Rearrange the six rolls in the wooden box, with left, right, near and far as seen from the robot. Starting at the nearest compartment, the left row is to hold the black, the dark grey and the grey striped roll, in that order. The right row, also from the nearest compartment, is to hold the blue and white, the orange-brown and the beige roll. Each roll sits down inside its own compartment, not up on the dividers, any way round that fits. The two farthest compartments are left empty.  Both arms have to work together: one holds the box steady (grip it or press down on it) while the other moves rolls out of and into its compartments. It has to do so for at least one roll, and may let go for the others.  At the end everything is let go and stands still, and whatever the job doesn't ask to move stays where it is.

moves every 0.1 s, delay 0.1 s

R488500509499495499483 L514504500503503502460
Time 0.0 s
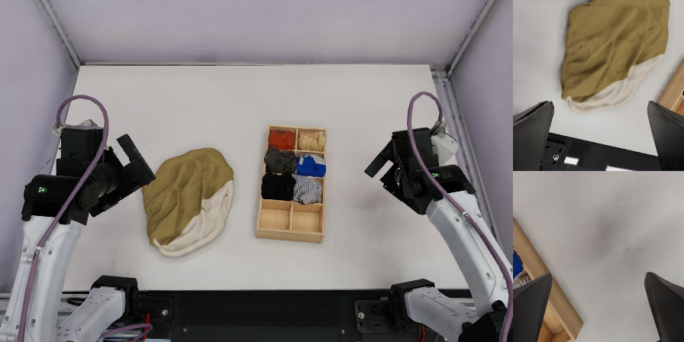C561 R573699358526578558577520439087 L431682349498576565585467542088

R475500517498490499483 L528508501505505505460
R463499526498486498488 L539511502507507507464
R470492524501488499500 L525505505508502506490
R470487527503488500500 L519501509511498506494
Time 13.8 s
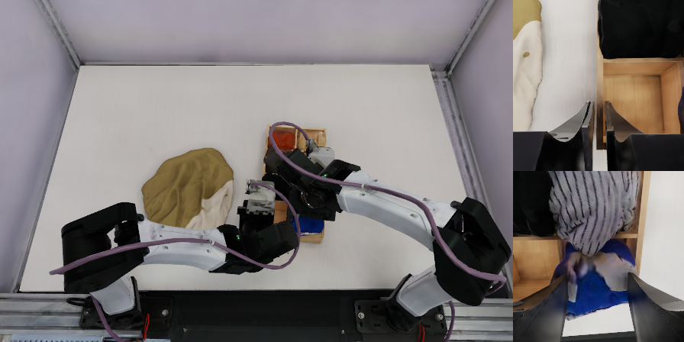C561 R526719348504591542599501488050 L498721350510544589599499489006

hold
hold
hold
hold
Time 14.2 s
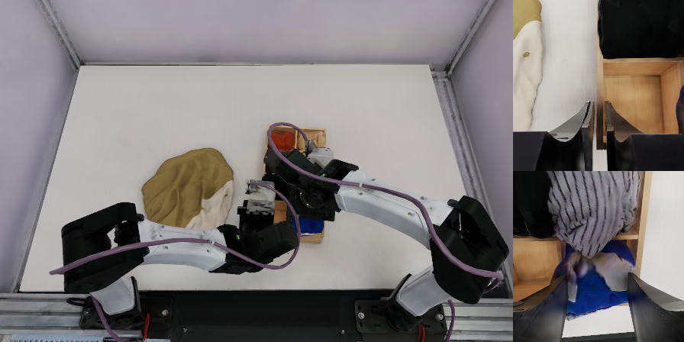C561 R526719348505591542599500488050 L498721350510544589599499489006

hold
R500500499499500501521
R500499499499500500521
R501499499499500500519
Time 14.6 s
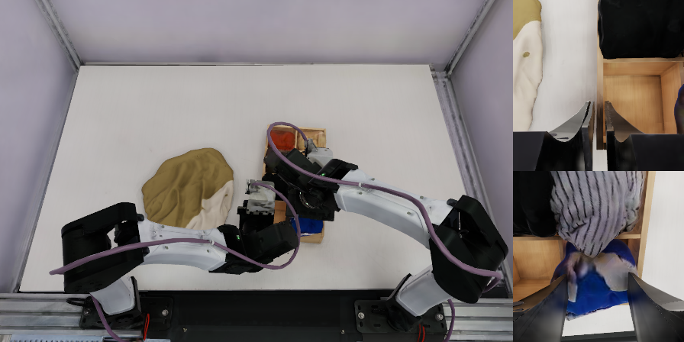C561 R525719348504591541599501488068 L498721350510544589599499489006

hold
R501499501
R501499502
R501498502
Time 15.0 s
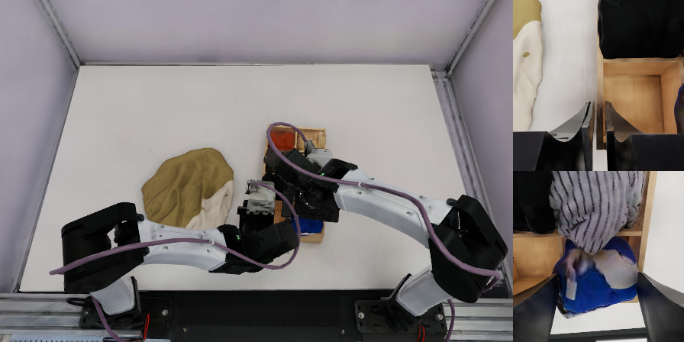C561 R525719347504592540599501489070 L498721350510544589599499489006

R501481501506500504500
R502464500511500509500
R503452506515495511500
R504446511517491512500
R506464520513483505479
R503481528510477501479
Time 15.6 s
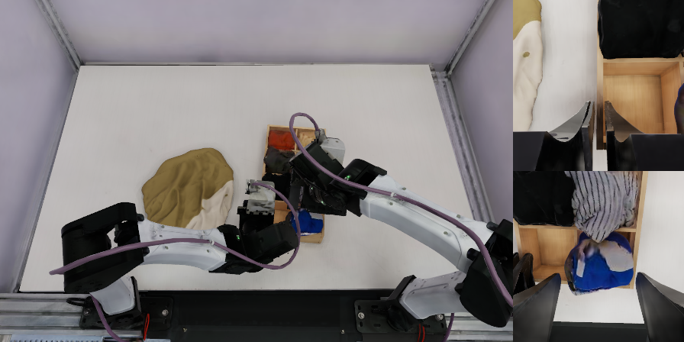C561 R527704350491585552599513495064 L498721350510544589599499489006

R498492534508472498485
R494495536508469497500
R491495537508467497500
R490494538508466498500
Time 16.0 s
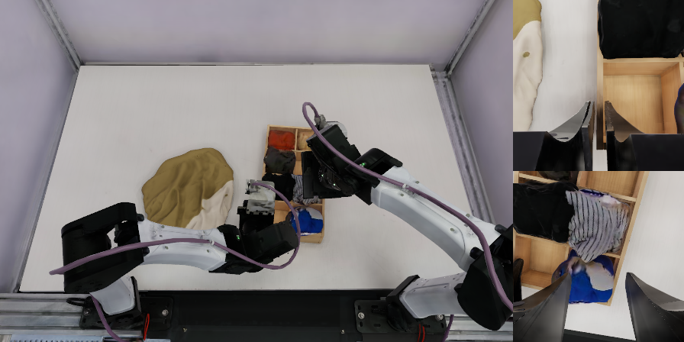C561 R530704358483584551598509518049 L498721350510544589599499489006

R490493538509466498500
R491493538509465498500
R491493538510465498500
R491493537510465498500
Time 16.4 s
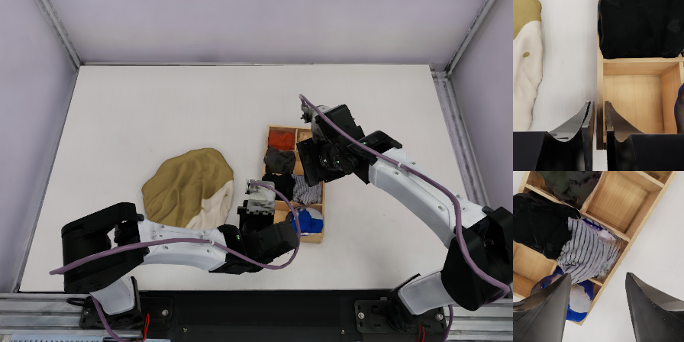C561 R531704367474584548591505541049 L498721350510544589599499489006

R492493537510466499500
R491494536509465499500
R492494536509465499500
R493495534509465498500
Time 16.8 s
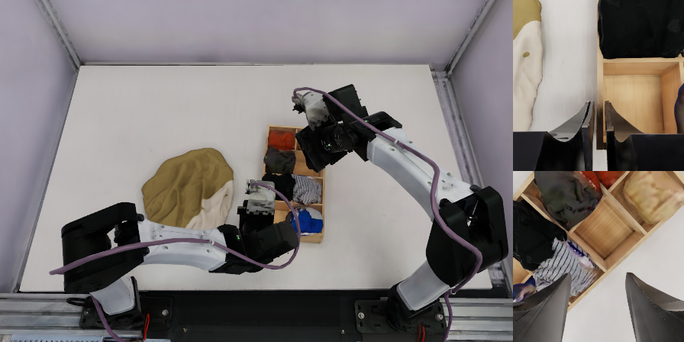C561 R531703380462582543573498568049 L498721350510544589599499489006

R494497531508466498500
R495498528507466498500
R496498528506466498500
R496499526505466498500
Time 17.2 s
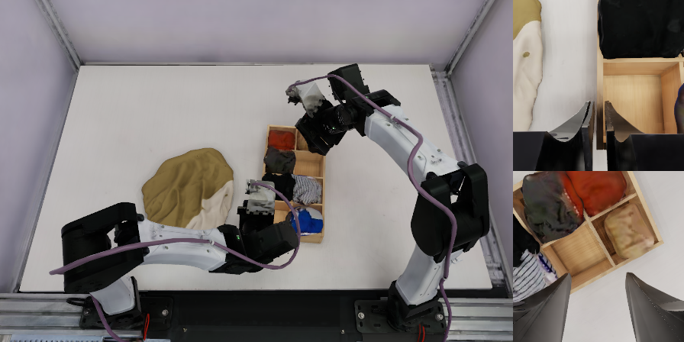C561 R532703390455581537554491584049 L498721350510544589599499489006

R496504525504466498500
R496509523503466497500
R496509512501474499500
R495516502497481500500
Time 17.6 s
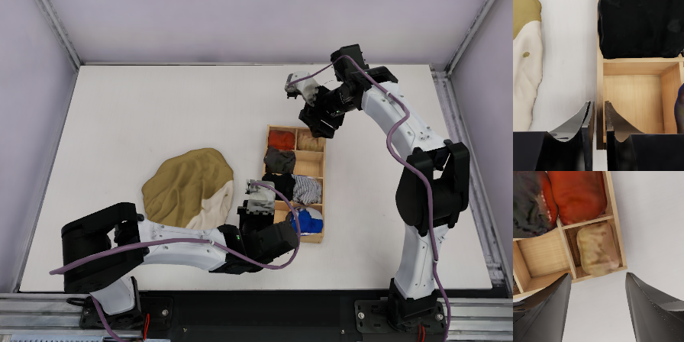C561 R533705402450582526525484596049 L498721350510544589599499489006

R494518494495488501500
R493518496495491501500
R493518498495494502500
R493515499496495502500
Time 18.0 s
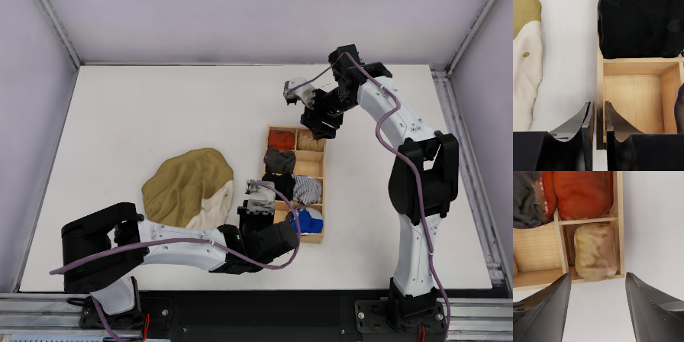C561 R533710401450585518516488598049 L498721350510544589599499489006

R493512499496496503500
R493509499497497503500
R492508499497497503500
R493509498497497503500
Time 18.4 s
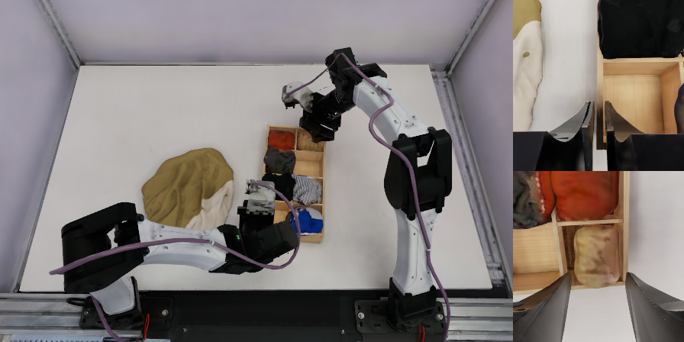C561 R533713402451586516514490598049 L498721350510544589599499489006

R493509499497497503500
R493506498497497503500
R493503497498498503500
R493501497498498504500
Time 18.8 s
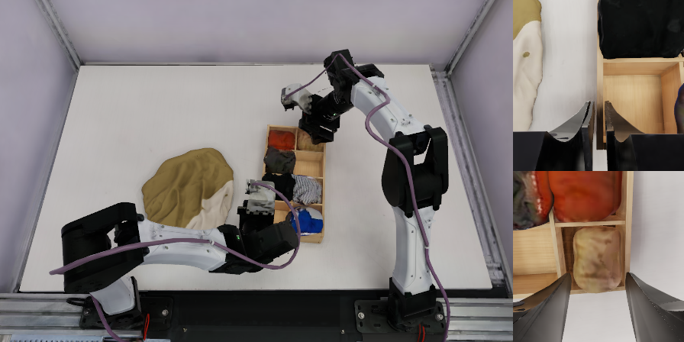C561 R533716402451586513513492599049 L498721350510544589599499489006

R493500497498498504500
R493500497498498504500
R493500497499498504500
R494501497499499503500
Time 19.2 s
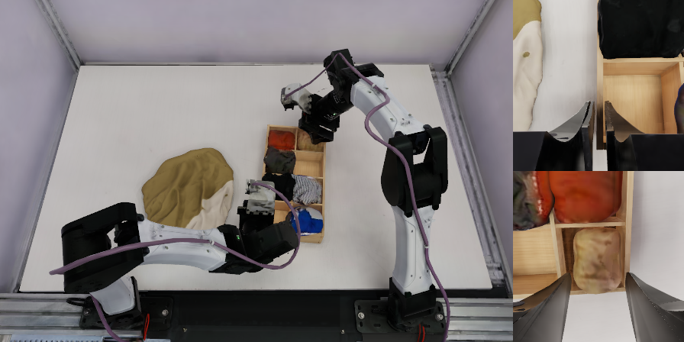C561 R533716402450586513512492599049 L498721350510544589599499489006

R496502497
R497502498
R498502498
R499502498
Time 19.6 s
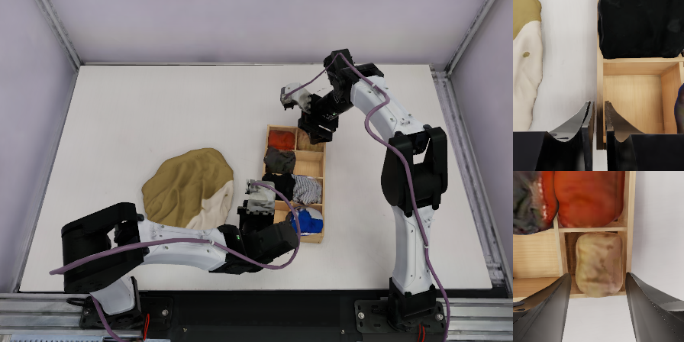C561 R532715402448585512512493599049 L498721350510544589599499489006

R500503499
R501502499
hold
hold
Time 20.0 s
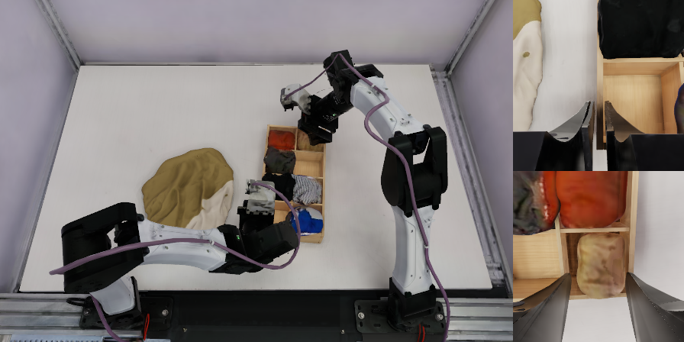C561 R532716402448585512512494599049 L498721350510544589599499489006

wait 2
R500506500498500499500
R500512500497500499500
R500516501496500498500
R500515501496500498500
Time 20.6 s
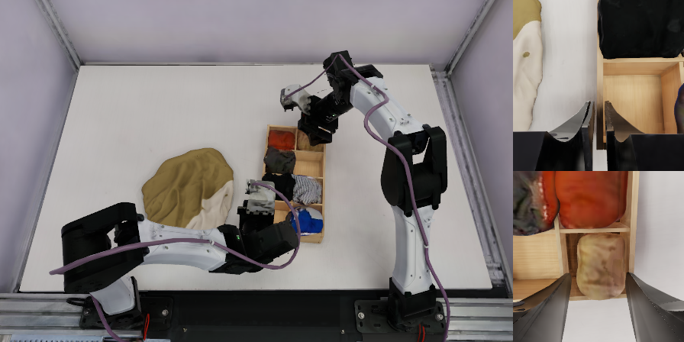C561 R532718402449585511512495599049 L498721350510544589599499489006

R500514501496500498500
R500510502497500498500
R499508503497500498500
R499510502497500498500
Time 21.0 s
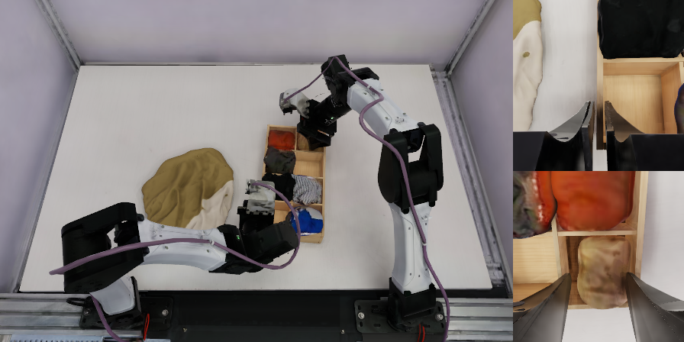C561 R532721402449586508512497599049 L498721350510544589599499489006

R500512501496500498500
R500511499496500498500
R500506500497500498500
R499502501
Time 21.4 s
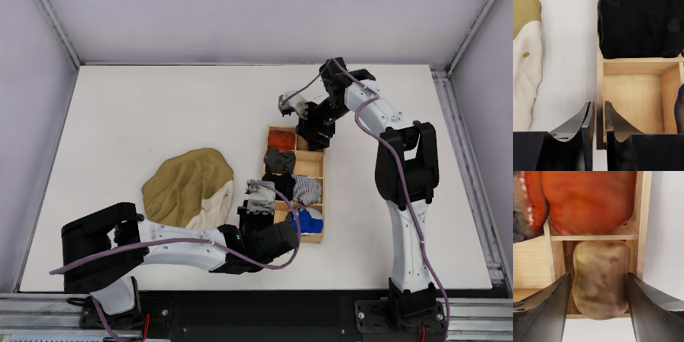C561 R532725402450586506512500599049 L498721350510544589599499489006

hold
R499498501
hold
hold
